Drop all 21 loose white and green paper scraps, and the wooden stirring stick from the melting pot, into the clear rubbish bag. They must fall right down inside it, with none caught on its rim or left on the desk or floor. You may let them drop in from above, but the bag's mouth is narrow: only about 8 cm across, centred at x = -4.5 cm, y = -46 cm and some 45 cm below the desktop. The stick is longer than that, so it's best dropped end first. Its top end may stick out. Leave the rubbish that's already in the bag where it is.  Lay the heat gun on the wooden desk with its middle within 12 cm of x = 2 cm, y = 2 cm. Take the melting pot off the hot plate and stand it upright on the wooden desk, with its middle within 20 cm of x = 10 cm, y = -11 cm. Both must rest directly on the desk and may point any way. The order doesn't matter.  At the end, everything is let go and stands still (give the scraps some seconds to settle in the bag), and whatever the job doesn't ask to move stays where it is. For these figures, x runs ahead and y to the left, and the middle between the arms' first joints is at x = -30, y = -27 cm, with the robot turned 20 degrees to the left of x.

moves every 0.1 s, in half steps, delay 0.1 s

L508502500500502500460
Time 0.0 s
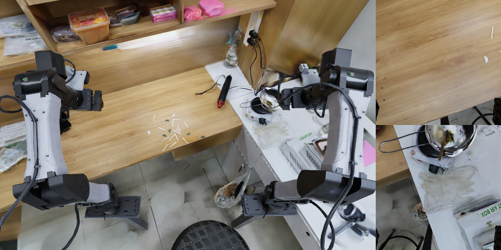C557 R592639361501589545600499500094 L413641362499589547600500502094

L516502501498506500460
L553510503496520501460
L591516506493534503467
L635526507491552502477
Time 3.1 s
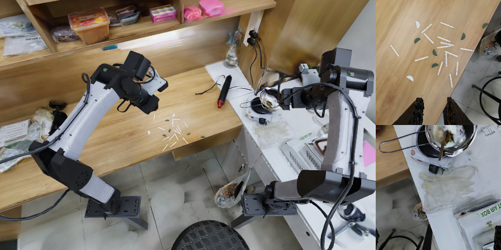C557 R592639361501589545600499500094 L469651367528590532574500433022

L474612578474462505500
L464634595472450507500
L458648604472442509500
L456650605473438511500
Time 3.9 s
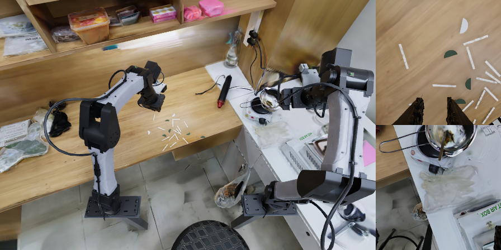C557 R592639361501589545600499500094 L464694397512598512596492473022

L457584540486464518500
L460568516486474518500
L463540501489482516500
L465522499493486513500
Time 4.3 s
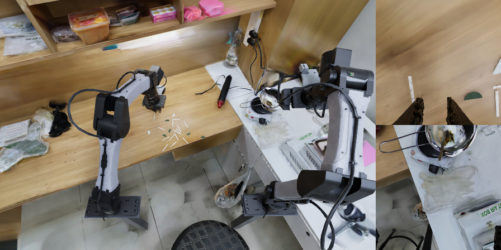C557 R592639361501589545600499500094 L463706402507599507599494484022

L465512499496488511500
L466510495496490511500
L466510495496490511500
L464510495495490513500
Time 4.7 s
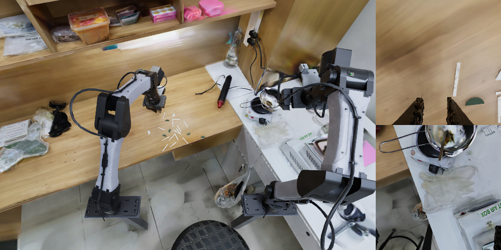C557 R592639361501589545600499500094 L463706402507599508599494485022

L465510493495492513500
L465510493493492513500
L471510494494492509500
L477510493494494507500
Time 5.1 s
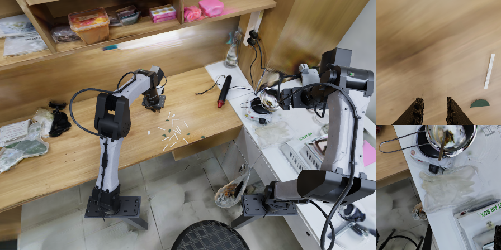C557 R592639361501589545600499500094 L460706403504600508599497488022

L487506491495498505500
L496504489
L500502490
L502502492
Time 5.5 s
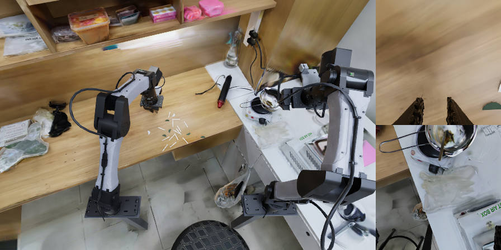C557 R592639361501589545600499500094 L458707403502600507599499490022

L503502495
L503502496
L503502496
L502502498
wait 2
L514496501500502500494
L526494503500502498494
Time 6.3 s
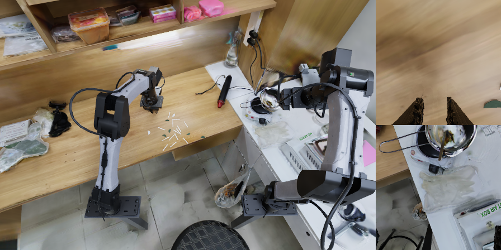C557 R592639361501589545600499500094 L458707402501600506599499490020

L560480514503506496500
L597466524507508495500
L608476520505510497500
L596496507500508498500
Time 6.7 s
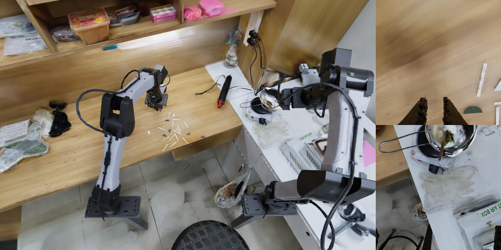C557 R592639361501589545600499500094 L467705406502600509599499486016

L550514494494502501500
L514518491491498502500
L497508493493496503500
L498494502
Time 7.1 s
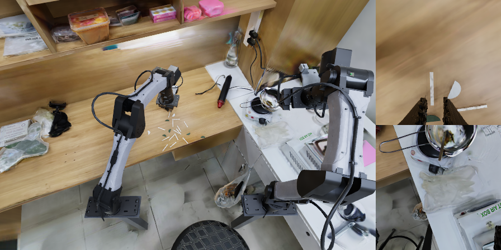C557 R592639361501589545600499500094 L477708404502600505598499482016

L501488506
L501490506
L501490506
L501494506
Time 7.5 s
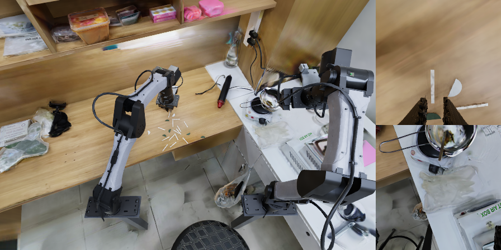C557 R592639361501589545600499500094 L477707404502600505598499482016

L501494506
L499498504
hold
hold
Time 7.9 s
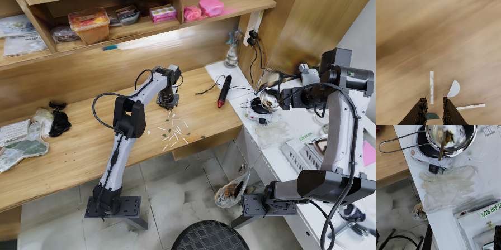C557 R592639361501589545600499500094 L477706405502600506599499483016

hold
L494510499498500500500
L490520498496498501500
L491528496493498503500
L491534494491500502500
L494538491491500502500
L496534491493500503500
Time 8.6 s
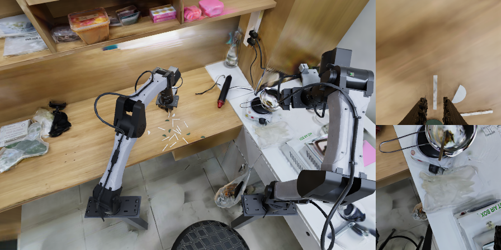C557 R592639361501589545600499500094 L476711405500600503599500484016

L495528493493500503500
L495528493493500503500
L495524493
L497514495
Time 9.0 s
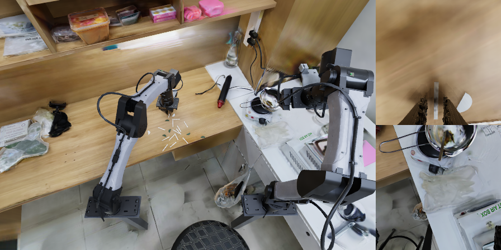C557 R592639361501589545600499500094 L476714404499600500599501484016

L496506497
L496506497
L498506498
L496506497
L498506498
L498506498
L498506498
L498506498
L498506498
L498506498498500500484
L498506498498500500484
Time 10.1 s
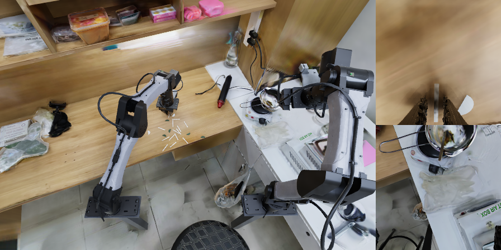C557 R592639361501589545600499500094 L476714404500600500599501484004

L496504497
L496504497
L498506498
L496504497
L498504498
L498504498
L498504498
L498506498
L496506497
L496504497
L498504498
L498504498
L496496497500500500508
L496488497502500498500
L511452488509504496500
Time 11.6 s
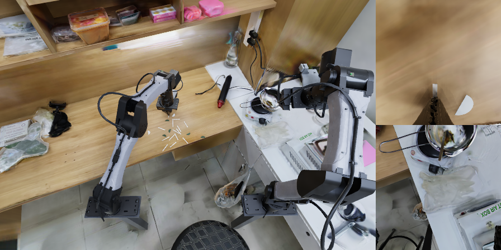C557 R592639361501589545600499500094 L476714404500600500599500484002

L525416479514510491500
L573406443518526483500
L623398425524540474500
L674402407529554469500
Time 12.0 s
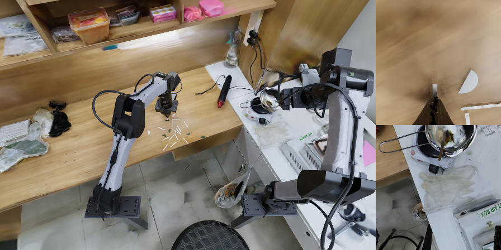C557 R592639361501589545600499500094 L477711395499600499598501479002

L703412405532562462500
L701428404528562461500
L691436406526560461500
L688440410529558459500
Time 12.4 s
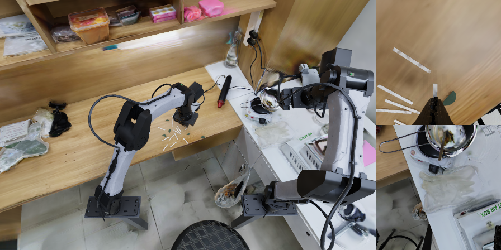C557 R592639361501589545600499500094 L505707376509599504586494449002

L689440404529558459500
L692450400531558457500
L694462399532558455500
L690478398531558457500
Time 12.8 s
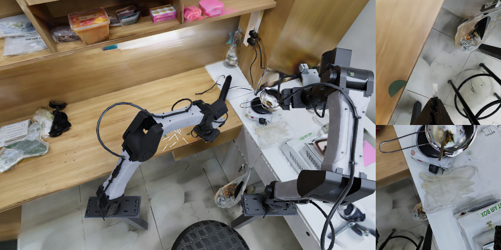C557 R592639361501589545600499500094 L530708358522597509567492426002

L688492402533556460500
L678506410532552464500
L670514416531548468500
L647494442529538469500
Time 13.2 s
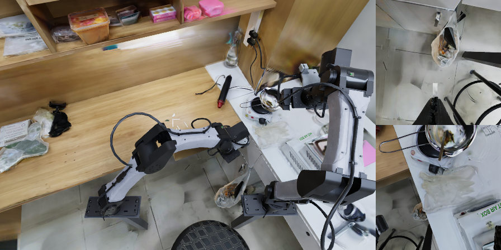C557 R592639361501589545600499500094 L552716339534594509543493410002

L630470463529530467500
L599452488524518470500
L576448497520512473500
L558452504515508478500
